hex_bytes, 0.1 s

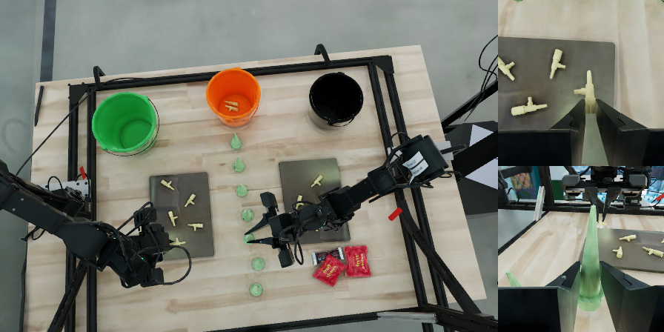R -8 941 60, -93 26 -27, -28 1 96, 17. L -220 970 43, 55 83 10, 18 0 -98, 9. Camera 1035, -1 97 25, 100 1 0

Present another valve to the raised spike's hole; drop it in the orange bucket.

80A8017FD800800800FFF80E7FE8007F07F5828FFF
